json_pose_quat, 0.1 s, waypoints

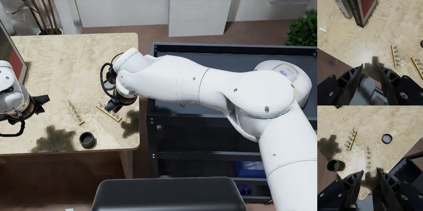R 526 130 101, 26 29 -92, 74 -68 -1, 32. L 459 392 133, 30 17 -94, 49 -87 0, 34. Camera 4 12 832, 58 -2 -82, -2 -100 1
{"right": {"position": [0.526, 0.130, 0.101], "rotation": [0.085, -0.897, -0.394, -0.180], "gripper": 0.032}, "left": {"position": [0.459, 0.392, 0.133], "rotation": [0.044, -0.953, -0.247, -0.172], "gripper": 0.034}}

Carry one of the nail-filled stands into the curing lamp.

{"right": {"position": [0.524, 0.139, 0.069], "rotation": [0.083, -0.894, -0.404, -0.177], "gripper": 0.033}, "left": {"position": [0.458, 0.392, 0.134], "rotation": [0.044, -0.953, -0.247, -0.171]}}
